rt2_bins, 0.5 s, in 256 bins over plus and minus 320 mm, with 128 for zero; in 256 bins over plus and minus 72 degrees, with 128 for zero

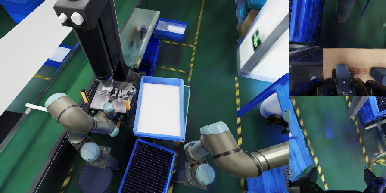R 320 -758 382, 0 0 -100, 43 90 0, 87. L 327 347 -48, 0 -1 -100, 1 100 -1, 24. Camera -110 -15 1270, 50 9 -86, 18 -98 0

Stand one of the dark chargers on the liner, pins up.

0 128 128 128 128 128 128 0 126 119 181 129 128 123 255
